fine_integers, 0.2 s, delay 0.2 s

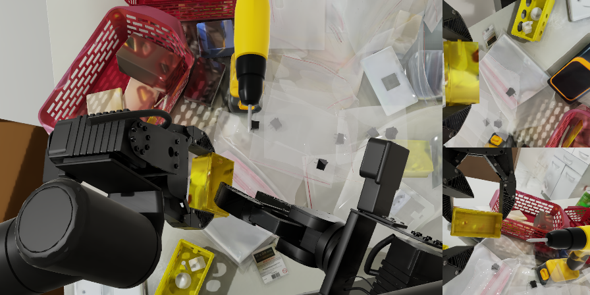R 273 29 212, 55 56 -63, -10 -70 -71, 67. L 303 74 177, 0 -40 -92, 99 -13 6, 83. Camera 147 73 846, 30 -4 -95, -12 -99 0
27267,2928,21219,-22947,3986,-6378,6714,30342,7435,17684,21217,18303,-3802,8334

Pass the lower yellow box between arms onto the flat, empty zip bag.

29139,4839,19627,-22935,4364,-5997,6582,30276,7425,17690,21220,18279,-3840,6158
